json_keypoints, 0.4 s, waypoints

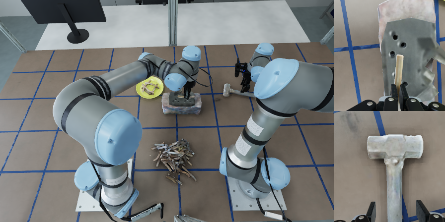R 542 -414 69, 0 -1 -100, 97 -24 0, 57. L 420 -51 167, 0 0 -100, 99 -15 0, 8. Camera -130 40 975, 49 2 -87, -1 -100 -3
{"right": {"points": [541.9, -413.4, 189.0, 504.7, -405.2, 68.8, 579.7, -423.7, 69.2]}, "left": {"points": [420.0, -50.3, 287.2, 433.3, -52.8, 167.1, 406.0, -48.6, 167.2]}}

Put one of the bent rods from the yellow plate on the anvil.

{"right": {"points": [541.9, -413.7, 188.7, 504.4, -405.3, 68.6, 579.8, -423.8, 68.8]}, "left": {"points": [415.2, -55.8, 282.9, 424.8, -58.0, 162.9, 405.0, -54.5, 163.0]}}
